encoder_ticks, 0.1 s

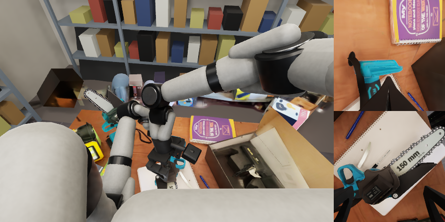R joints -74 -6 -97 -71 -60 -74 -28, 308 46 189, -24 -23 -94, -87 48 10, 89. L joints 4 4 -3 -110 36 86 0, 493 45 129, 25 -57 -78, -19 -82 54, 0. Torso joints 709. Base. Camera 62 62 702, 70 0 -72, 0 -100 0
1206,1974,944,1244,1360,1208,1730,89,2099,2090,2012,797,2453,3021,2046,0,709,0,0,2048

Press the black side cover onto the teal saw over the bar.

done
